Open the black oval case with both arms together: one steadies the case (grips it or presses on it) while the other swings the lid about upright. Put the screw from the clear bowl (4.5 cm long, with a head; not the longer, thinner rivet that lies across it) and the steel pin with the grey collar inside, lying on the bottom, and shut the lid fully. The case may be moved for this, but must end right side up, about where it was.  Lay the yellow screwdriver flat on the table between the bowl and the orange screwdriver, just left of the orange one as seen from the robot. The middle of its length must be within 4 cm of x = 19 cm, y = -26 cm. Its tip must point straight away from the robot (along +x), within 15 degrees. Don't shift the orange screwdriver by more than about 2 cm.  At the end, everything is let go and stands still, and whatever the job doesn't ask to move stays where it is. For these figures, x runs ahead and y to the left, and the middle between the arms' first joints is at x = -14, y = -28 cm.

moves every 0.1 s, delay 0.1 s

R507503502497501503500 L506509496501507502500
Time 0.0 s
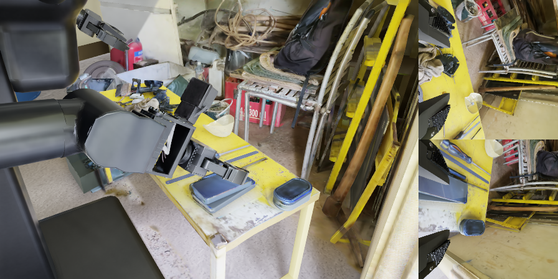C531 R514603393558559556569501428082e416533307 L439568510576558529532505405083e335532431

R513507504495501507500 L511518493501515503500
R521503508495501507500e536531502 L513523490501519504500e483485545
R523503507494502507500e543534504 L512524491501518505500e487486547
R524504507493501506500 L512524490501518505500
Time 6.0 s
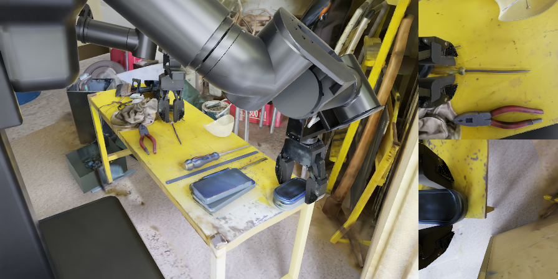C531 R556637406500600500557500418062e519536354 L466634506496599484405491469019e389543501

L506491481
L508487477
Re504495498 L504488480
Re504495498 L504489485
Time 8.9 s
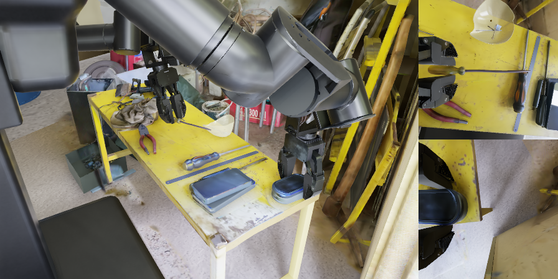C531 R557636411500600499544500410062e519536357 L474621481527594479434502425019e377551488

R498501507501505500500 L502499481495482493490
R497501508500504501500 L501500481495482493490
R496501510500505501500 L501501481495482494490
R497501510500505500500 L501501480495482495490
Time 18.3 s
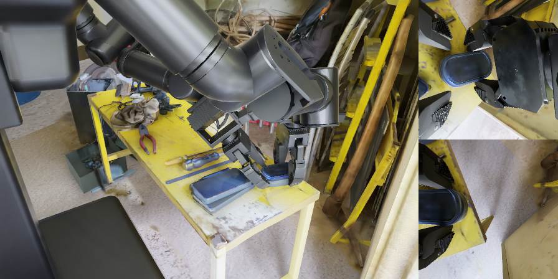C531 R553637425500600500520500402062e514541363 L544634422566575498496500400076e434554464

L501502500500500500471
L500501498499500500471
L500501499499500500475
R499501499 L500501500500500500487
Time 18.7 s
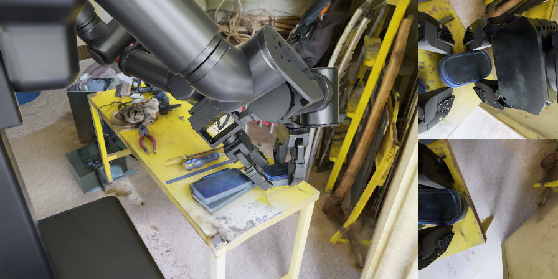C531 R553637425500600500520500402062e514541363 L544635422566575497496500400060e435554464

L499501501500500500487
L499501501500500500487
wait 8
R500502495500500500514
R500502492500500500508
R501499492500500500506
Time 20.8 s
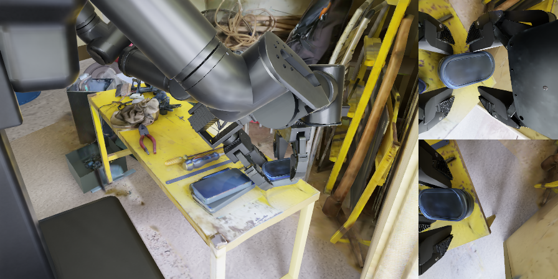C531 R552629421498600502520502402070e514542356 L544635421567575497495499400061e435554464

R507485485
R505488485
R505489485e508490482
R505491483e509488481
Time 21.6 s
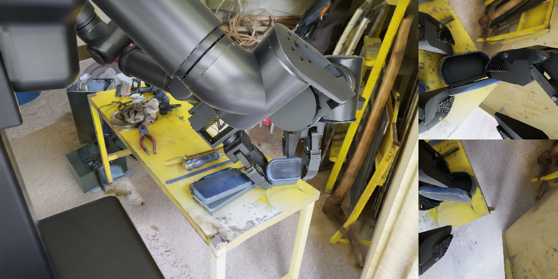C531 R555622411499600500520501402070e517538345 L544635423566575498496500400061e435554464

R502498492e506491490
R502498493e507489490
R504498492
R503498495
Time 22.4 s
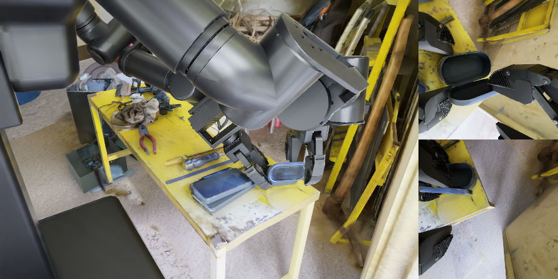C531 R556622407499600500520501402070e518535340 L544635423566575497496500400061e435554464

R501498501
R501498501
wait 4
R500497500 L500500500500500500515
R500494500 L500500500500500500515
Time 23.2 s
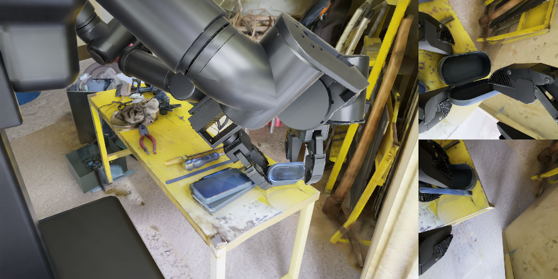C531 R556621407499600500520501402070e518535340 L544635423566575497496500400061e434554464

R500492501 L499499500500500500513
R501491502 L497497500500500500507
R501490502e506490495 L491484501
R502489501e507488494 L486472501
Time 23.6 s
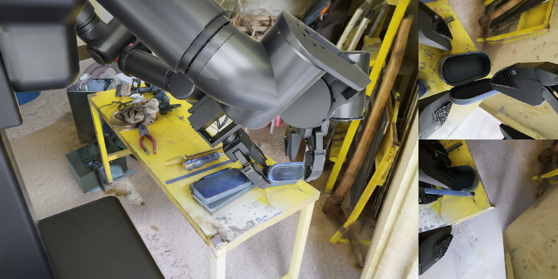C531 R555618407499600500520501402070e519534339 L543634423566575498496500400075e434554465

R502492500 L489475500
R500495498 L490481505500504500500
R500495496499500499500 L487484510501508501500e497490530
R502497490 L489485519504513501500e500483538
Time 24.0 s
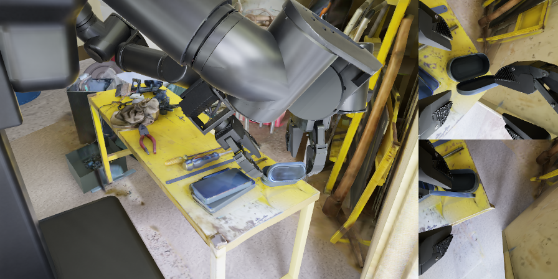C531 R556615407500600500520500402070e520531337 L538625423565576495492500400075e430553473

R502500489e504489489 L491487521505518501500
R503502486500501500505e505487488 L491490524505519501500
R504501485500500500505 L491490526506519501500
R502501486500500500507 L491490525506519501500
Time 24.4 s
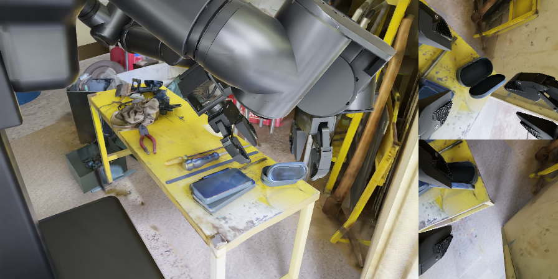C531 R557615402500600500520500402071e521528333 L533621431561578483467505406075e430545487

R503501486500500500505 L491490524505519501500
R501502487500500500505 L491491525505518501500
R502503486 L490491526506518501500
R502503486500500500505 L491491525506519501460
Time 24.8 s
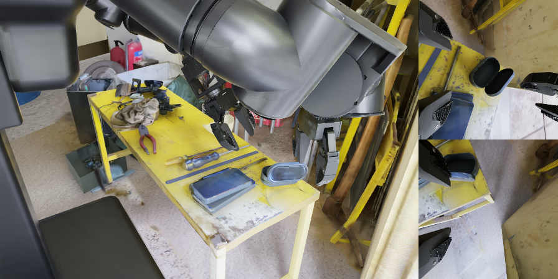C531 R558615396500600500520500402077e521526330 L528618439552581472443509419075e431535498

R503503487 L492492524505519500460e497479518
R502506489 L492494525505518500460e496481515
R502509492 L490495524505518501460
R501512494 L491496526505519501472
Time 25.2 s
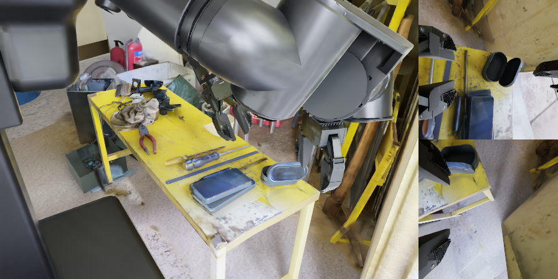C531 R559616392500600500520500402081e521525327 L524615448542583464422512438035e430526505

R500514496 L492497528506519501482
R498515498 L491499529506518501493
R498515498 L491499527505518501500
R499513498 L491501529505518502500
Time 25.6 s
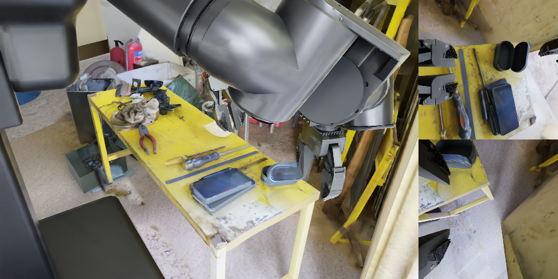C531 R559621391500600500520500402081e520526328 L519614458529587460408513463013e430518509

R499512497 L491501529505519502500
R499511498 L492502528505519501500e502499499
R499510498 L492502527505519501500e504502497
R498509498 L493503526504518501500
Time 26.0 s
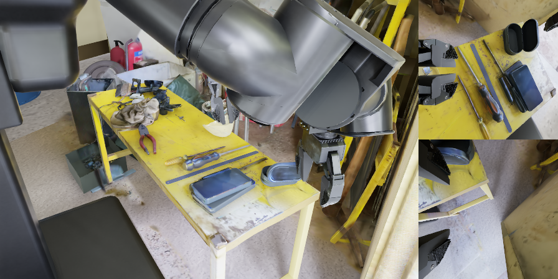C531 R560624391500600500520500402081e520528329 L515615469515590460401512491013e432516510

R499507498 L493503524504518501500
R499505499 L495502516503511501500
R499503499 L496501514502509501500
R499502499 L495501513502511501500
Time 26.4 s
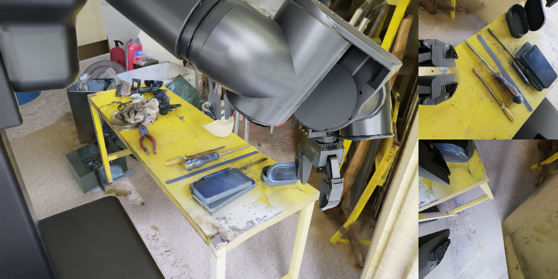C531 R559626390500600500520500402081e520528330 L512616478505592462401510512013e434516508

R499502499 L496502516503511501500
R499502499 L498501509502507500500
L498500507502506500500
L497500507501506501500
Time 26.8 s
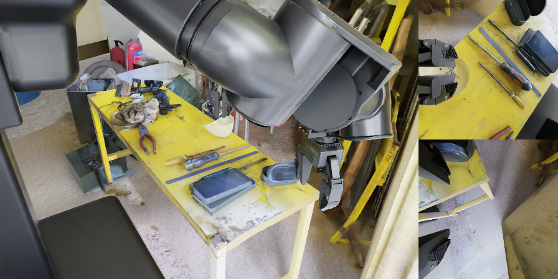C531 R559627390500600500520500402081e520528330 L510617483499593464403509524013e438516505

L498500507501505500500
L499501505501505500500
L498501504501505500500
L498501504501504500500
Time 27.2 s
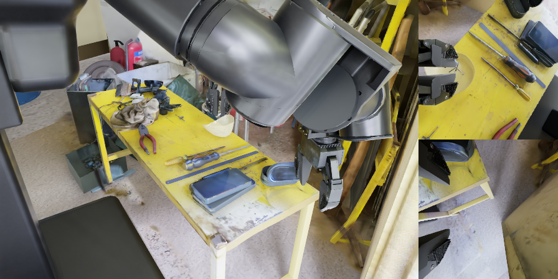C531 R559627390500600500520500402081e520528330 L510617485496594466405508531013e440516504

L497502505501504501500
L498501504501504501500
hold
L499501499
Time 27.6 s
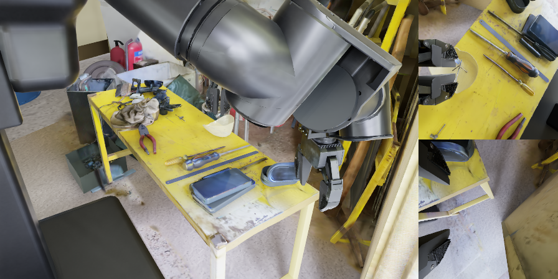C531 R559627390500600500520500402081e520528330 L509617487494595468407507536013e442517502

L499501499
L499501498
L499501499
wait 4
L498512495499507498500
L497521492498513496500
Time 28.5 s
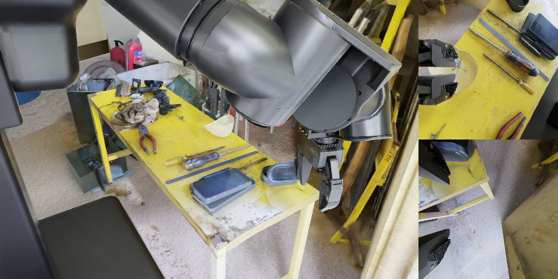C531 R559627390500600500520500402081e520528330 L509617487494594468408507538013e442518501

L496519492498510498500
L498515495499503499500
L500514496e505511486
L498514495
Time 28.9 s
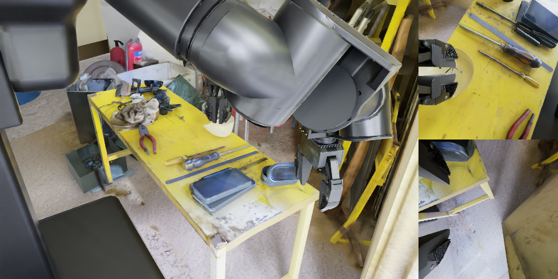C531 R559627390500600500520500402081e520528330 L508624485493594467413511548013e448523492

L500511494
L500508496
L500506497
L500506498
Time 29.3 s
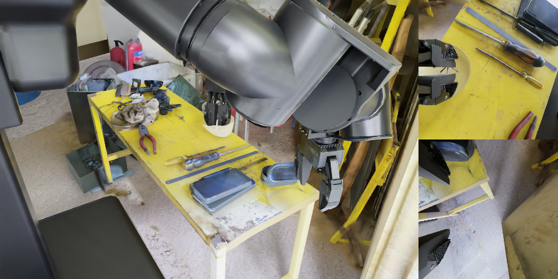C531 R559627390500600500520500402081e520528330 L507629483494594467413511548013e450527487

L500506498
L500505498
L500505498
L500505498
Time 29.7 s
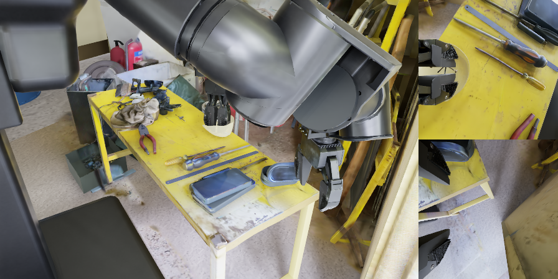C531 R559627390500600500520500402081e520528330 L507631482494594467413511548013e451528485

L500504500
hold
hold
hold
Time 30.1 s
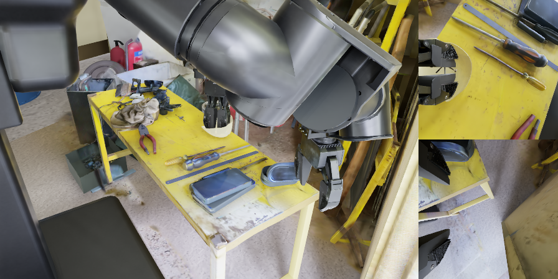C531 R559627390500600500520500402081e520528330 L507632481494594467413511548013e451528484

hold
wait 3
L500500500500500500487
L500500500500500500487
L500500500500500500492
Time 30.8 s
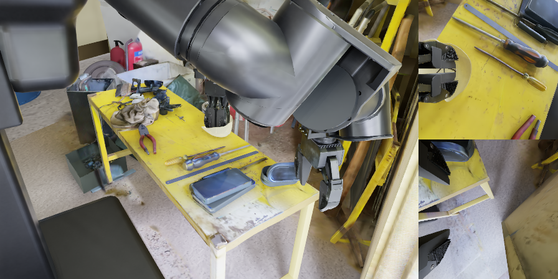C531 R559627390500600500520500402081e520528330 L507632482494594467413512547007e451528484

L500500500500500500495
L500500500500500500495
L500500500500500500495
L501487501
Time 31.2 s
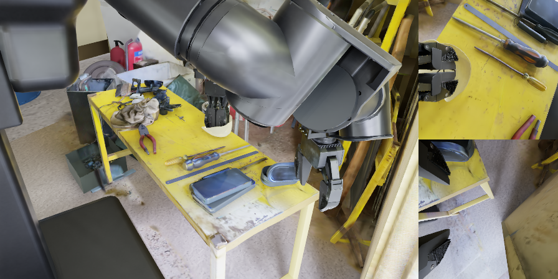C531 R559627390500600500520500402081e520528330 L507632482494594467413512547005e450528486

L501474502
L505464503e469471557
L502458504e471471549
L505459502
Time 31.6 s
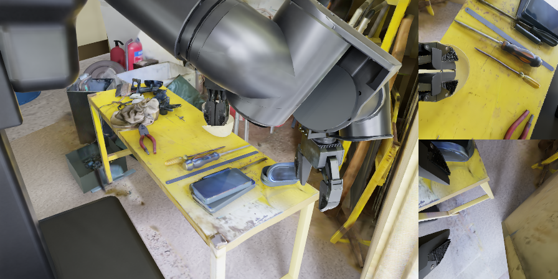C531 R559627390500600500520500402081e520528330 L507624483493594468412510547005e444522497

L505466501
L503481502
L503492501
L502497500
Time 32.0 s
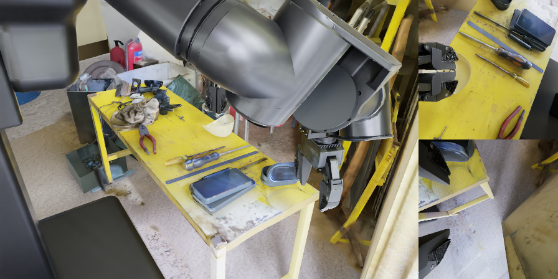C531 R559627390500600500520500402081e520528330 L508614484494594467413511548005e440516504

L501498499
hold
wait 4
L504499495498492501496
L508499489496485503496
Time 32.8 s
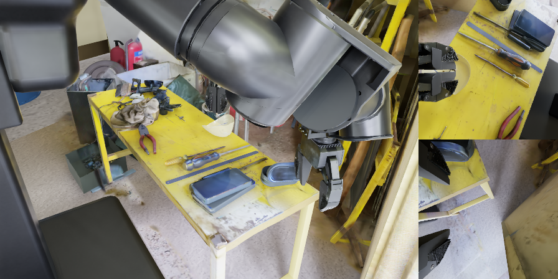C531 R559627390500600500520500402081e520528330 L508613483495594467412511546005e439516504

L508500485494482504496
L507502484494482504496
L507502485495482504496
L508502484494483503496
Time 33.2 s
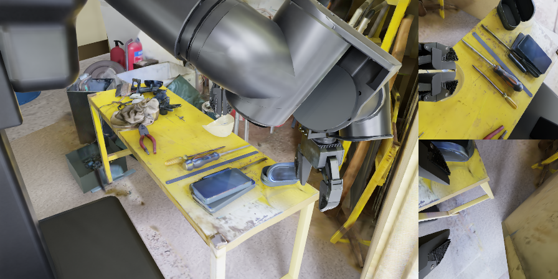C531 R559627390500600500520500402081e520528330 L512613478500591460403509521005e437517505

L508501483494483503496
L507502485494482504496
L508501484494482504496
L508501485495482504496e492511499
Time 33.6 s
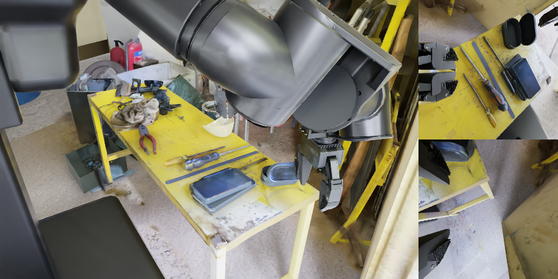C531 R559627390500600500520500402081e520528330 L516613472507588453400505494005e435519506

L508501484495482504496e492512499
L508501483494482503496
L508501484494482503496
L508501485494482504500
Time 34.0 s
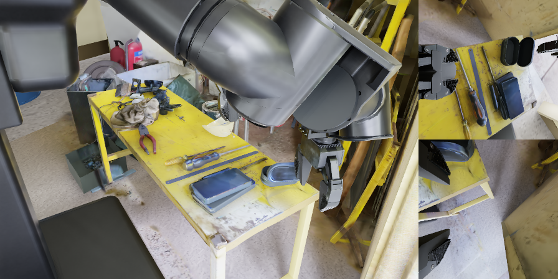C531 R559627390500600500520500402081e520528330 L520613467516585450405498468000e432522506

L508501484494482504500
L508501483494483503500
L500500500500500500500
L500500500500500500500
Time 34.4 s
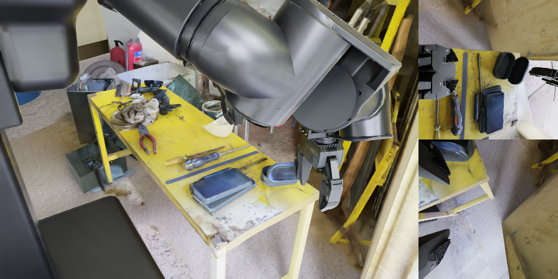C531 R559627390500600500520500402081e520528330 L523613462523582448414492449000e431525505

L503501501500496500500
L501500496
L499502499
hold
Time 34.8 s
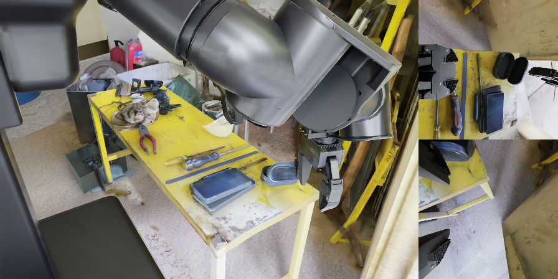C531 R559627390500600500520500402081e520528330 L524612462524582449415492448000e432525505

hold
L497508500506501503500
L495514502513503505500
L495514500516505505500
L496513501516504505500
L497508501509503503500
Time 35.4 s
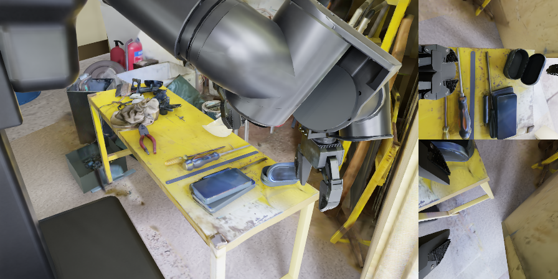C531 R559627390500600500520500402081e520528330 L522618464517591463414495449000e436523503

L498507500508503502518
L497509504510502503518
L497509500510503503515
L499505500506502502507
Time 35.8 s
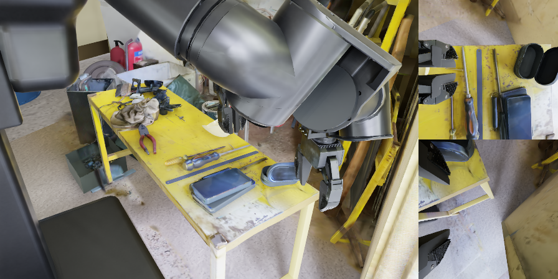C531 R559627390500600500520500402081e520528330 L520621464512596474413497451013e441522499

L499504502505501502500
L499504503505501502500
L498505501506502502500
L498505502506502502500
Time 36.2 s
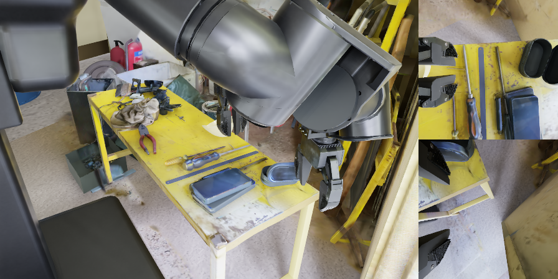C531 R559627390500600500520500402081e520528330 L519623464508598481412498453018e444522497

L499505502506502501500
L499504503505501501500e504504493
L499502502
L499502499
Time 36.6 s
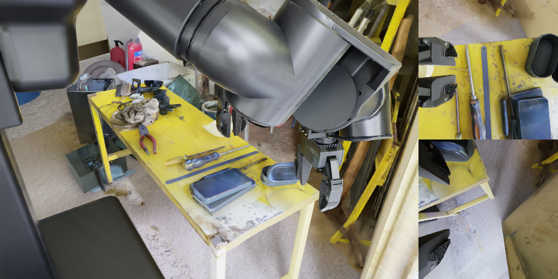C531 R559627390500600500520500402081e520528330 L519625465506599488411500454018e446522494

hold
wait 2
L502509498500503500493
L503518497500506500493
L500520498500504501494
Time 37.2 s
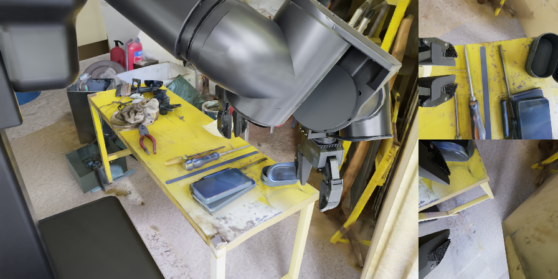C531 R559627390500600500520500402081e520528330 L520627465507599488410501457015e447523493

L498516499
L499512500
L499512499
L499508500501501500489
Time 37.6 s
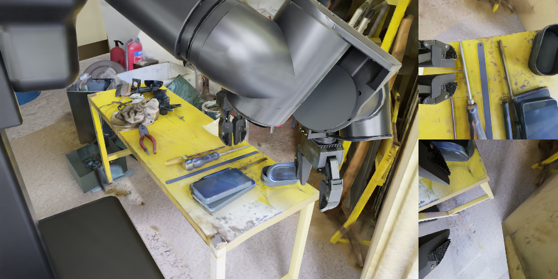C531 R559627390500600500520500402081e520528330 L520632464505599487409500458011e448526490

L499503500500501500489
L500501500500500499494
hold
hold
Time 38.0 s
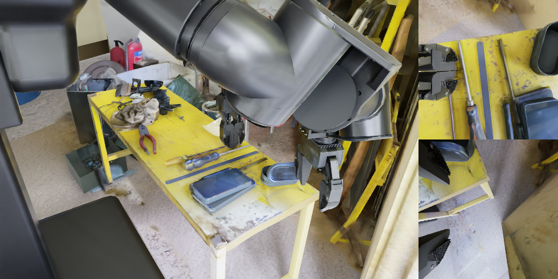C531 R559627390500600500520500402081e520528330 L520634464506599488409500459002e448527490

hold
L498487501
L498472501
L503465502
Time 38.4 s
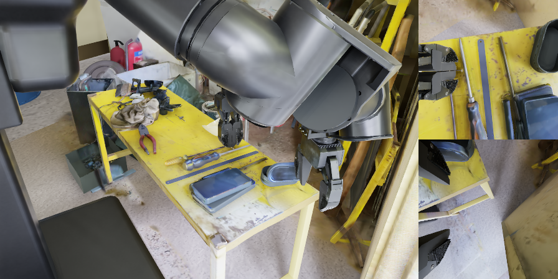C531 R559627390500600500520500402081e520528330 L518631464505599488409499459002e447526491

L506467500e498490509
L504481500e498497504
L504493500
hold
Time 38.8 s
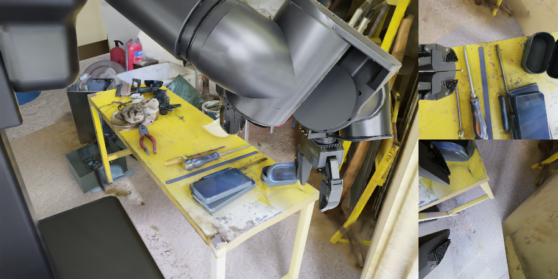C531 R559627390500600500520500402081e520528330 L520621464506599488409500459002e446522495

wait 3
L505496492497493499499
L511493482494485498499
L514491475492483497499
L514491473492483496499
